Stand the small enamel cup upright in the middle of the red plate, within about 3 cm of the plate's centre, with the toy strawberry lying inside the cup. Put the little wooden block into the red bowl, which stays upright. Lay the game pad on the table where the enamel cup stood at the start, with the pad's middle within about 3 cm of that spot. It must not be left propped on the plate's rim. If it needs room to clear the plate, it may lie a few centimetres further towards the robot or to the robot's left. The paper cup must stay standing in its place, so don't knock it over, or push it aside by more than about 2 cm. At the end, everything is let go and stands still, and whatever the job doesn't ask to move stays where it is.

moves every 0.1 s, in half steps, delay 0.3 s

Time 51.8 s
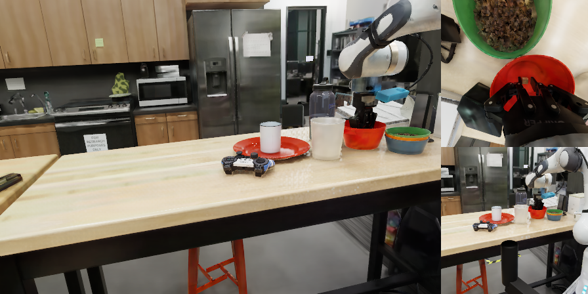C516 R616574488500600500418500442029e625474373

R503364490501500498540
R504368484499500497540
R505372480499500497540
R506412487497502496536
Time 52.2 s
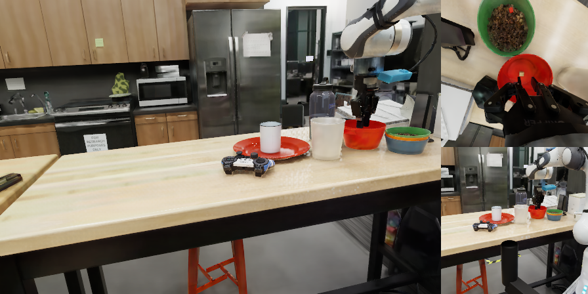C516 R616558487499600501418500442037e626471369

R506450496497502496526
R505484503497502496516
R505502507498502495506
R505504509
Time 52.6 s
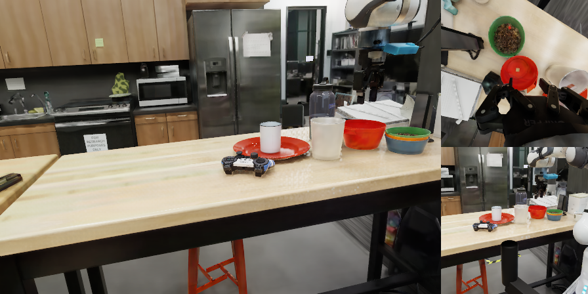C516 R616540484498600501419499442076e627469364

R505504509
R505504509
R505502509
R503500508
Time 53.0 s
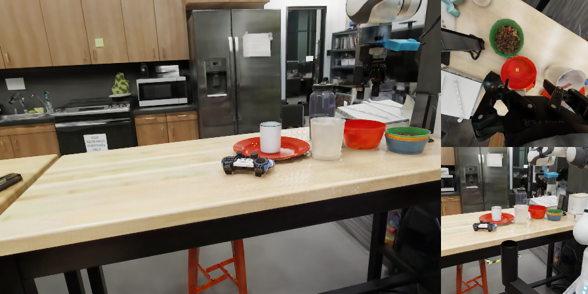C516 R616539484498600501419499442088e627469363

R501498507
R500498504
hold
hold
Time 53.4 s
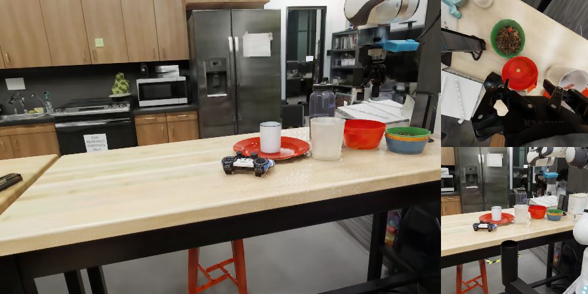C516 R617540484500600500418500442088e627470365

hold
hold
hold
hold
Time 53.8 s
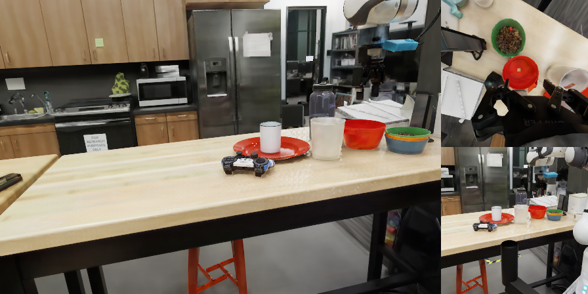C516 R617539485501600500418501443088e627470365

hold
hold
hold
hold
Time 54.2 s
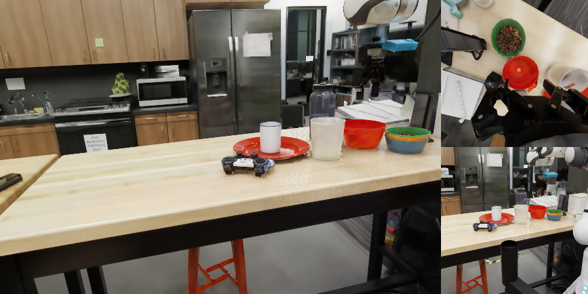C516 R617539485501600500418501443088e627470365

hold
hold
hold
hold
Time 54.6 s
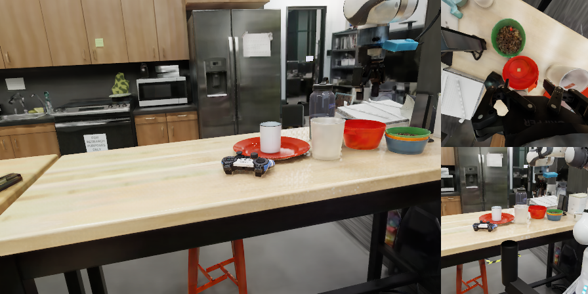C516 R617539485501600500418501443088e627470365

done
